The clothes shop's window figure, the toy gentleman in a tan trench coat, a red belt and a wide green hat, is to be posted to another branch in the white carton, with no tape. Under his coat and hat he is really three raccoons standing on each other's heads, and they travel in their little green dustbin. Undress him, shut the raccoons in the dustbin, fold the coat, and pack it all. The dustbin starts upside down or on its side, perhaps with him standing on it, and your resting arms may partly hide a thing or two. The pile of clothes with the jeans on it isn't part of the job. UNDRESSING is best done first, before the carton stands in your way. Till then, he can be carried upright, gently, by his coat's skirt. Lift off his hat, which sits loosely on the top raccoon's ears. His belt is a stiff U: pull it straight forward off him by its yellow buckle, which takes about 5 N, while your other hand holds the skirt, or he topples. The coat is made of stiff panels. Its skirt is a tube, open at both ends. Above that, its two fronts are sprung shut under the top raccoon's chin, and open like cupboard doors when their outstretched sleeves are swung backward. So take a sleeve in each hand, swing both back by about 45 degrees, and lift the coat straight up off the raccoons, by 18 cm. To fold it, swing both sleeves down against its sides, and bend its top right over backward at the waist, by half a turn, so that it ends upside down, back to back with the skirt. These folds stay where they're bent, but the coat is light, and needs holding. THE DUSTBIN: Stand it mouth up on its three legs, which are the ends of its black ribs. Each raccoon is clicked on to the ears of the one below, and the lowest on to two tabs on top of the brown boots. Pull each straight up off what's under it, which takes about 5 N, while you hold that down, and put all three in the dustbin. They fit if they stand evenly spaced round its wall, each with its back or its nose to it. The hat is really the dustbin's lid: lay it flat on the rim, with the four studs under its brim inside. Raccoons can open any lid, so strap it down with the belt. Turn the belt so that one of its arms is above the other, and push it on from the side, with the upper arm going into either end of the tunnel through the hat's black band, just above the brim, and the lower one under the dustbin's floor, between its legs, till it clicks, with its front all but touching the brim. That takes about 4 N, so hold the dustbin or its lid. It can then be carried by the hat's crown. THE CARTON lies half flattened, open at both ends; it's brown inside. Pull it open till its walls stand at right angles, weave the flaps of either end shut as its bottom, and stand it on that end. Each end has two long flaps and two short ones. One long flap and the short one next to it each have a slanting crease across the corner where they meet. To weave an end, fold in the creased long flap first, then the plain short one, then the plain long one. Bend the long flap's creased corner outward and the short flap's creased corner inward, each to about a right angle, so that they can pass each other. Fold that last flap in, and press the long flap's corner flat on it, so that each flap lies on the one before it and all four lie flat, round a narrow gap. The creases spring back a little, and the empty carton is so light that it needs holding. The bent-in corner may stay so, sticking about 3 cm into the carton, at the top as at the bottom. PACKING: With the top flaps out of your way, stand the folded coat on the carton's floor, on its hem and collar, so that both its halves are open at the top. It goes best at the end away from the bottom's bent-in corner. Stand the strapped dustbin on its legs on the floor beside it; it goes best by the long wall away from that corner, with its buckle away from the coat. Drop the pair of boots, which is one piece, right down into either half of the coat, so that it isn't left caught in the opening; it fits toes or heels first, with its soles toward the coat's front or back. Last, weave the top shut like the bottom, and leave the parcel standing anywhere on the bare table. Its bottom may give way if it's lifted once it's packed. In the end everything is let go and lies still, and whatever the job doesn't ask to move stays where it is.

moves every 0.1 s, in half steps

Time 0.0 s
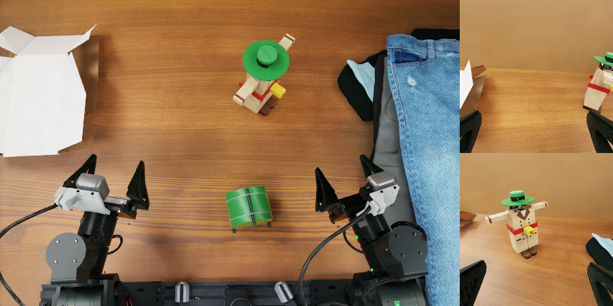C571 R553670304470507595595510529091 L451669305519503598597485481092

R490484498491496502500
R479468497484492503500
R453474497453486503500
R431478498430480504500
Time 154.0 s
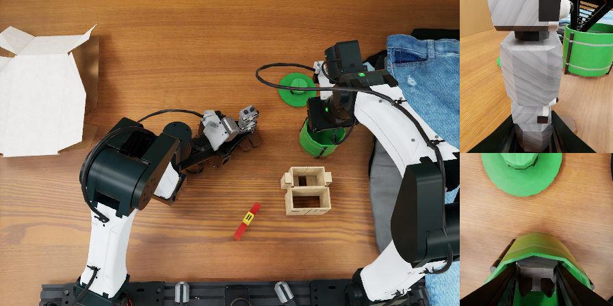C571 R555700338497598522599500513032 L513707336586518547548500412027

R501508492494500499500
R501508492
R501504492
R501502494
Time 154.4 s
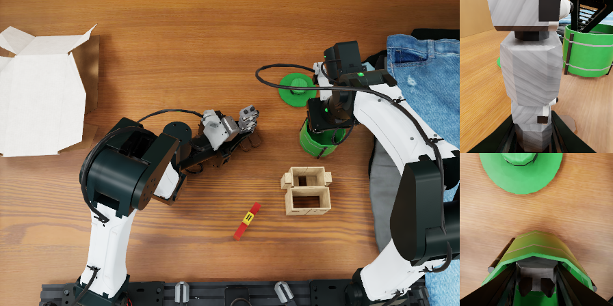C571 R555701338498598521599500513032 L513707336586518547548500412027

R501502494
R501502494
R501502494
R501502494
R500500497
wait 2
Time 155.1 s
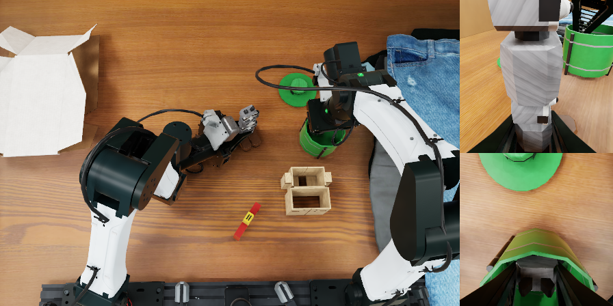C571 R555701337498598520599500513032 L513706336586518547548500412027

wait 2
R501486507508500501500
R500474513514500501500
R503474513517500502500
R505470512518500503500
R506468510520500502500
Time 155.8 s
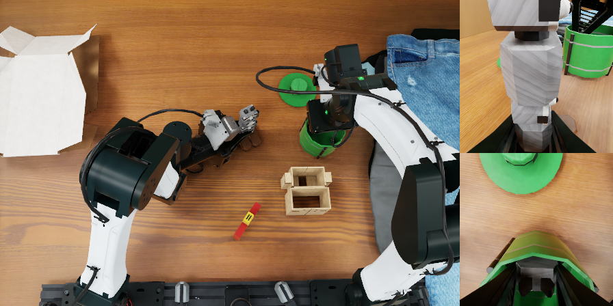C571 R555701337497597523599500513032 L514706336586518547548500412027

R508468509520498502500
R508472506517498502500
R508474506514498501500
R503488503506498501500
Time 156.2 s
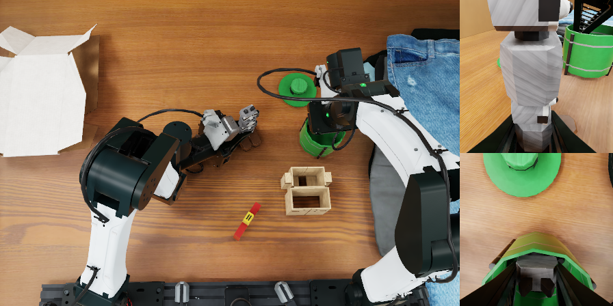C571 R555701337497596527599500513032 L514706336586518547548500412027

R497500497500498500500
R499498498500498500514
R499498498502498499505
hold
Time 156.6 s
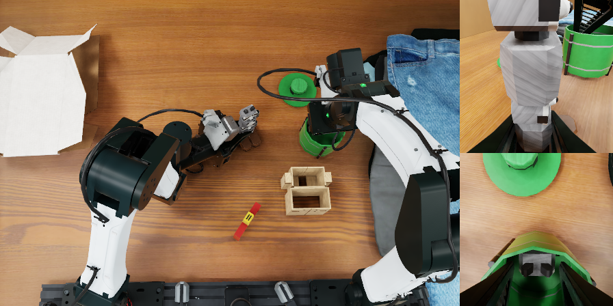C571 R555701337497596527599500513041 L514706336586518547548500412027

hold
hold
hold
R501496502
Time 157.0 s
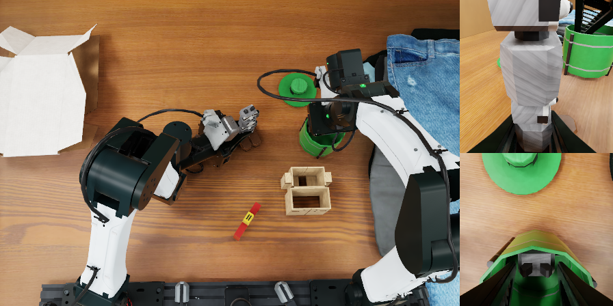C571 R555701337497596527599500513037 L514706336586518547548500412027

R501480510506500501500
R498466517511500501500
R498442523515500503500
R497420528518500503500
R499406527518500503500
